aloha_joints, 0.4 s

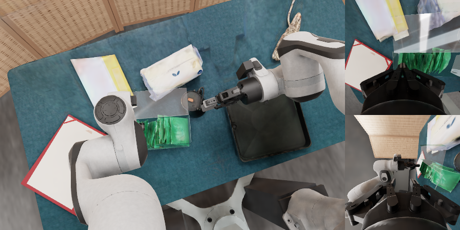R joints 17 15 -19 -141 91 85 -111, 427 -4 234, 0 100 0, 0 0 -100, 45. L joints -26 3 27 -147 3 151 -33, 453 259 115, 1 5 -100, -26 -96 -5, 1. Camera 284 155 1022, 19 -6 -98, -32 -95 0
[-0.460, 0.049, 0.468, -2.567, 0.060, 2.627, -0.573, 0.01, 0.293, 0.268, -0.323, -2.464, 1.588, 1.484, -1.936, 0.53]

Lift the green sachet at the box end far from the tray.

[-0.461, 0.087, 0.462, -2.569, 0.031, 2.662, -0.560, 0.00, 0.294, 0.271, -0.322, -2.458, 1.589, 1.485, -1.931, 0.53]
